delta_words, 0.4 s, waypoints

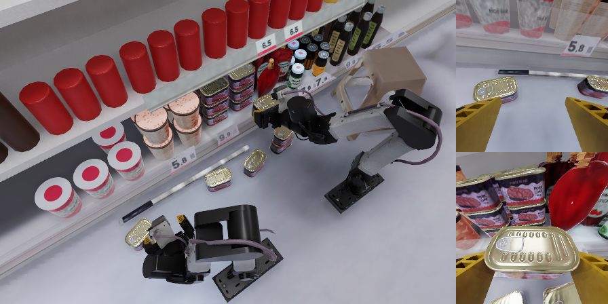R 138 829 684, -55 36 75, 82 12 55, 92. L -199 936 289, -42 43 80, 84 -14 52, 93. Camera 1060, 0 86 52, 100 0 0

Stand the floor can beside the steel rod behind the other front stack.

R left 16 down 2 away 6 tipaway 4 tipright 3 close 24 L left 30 down 48 near 32 tipnear 7 ccw 7 tipright 1 open 1
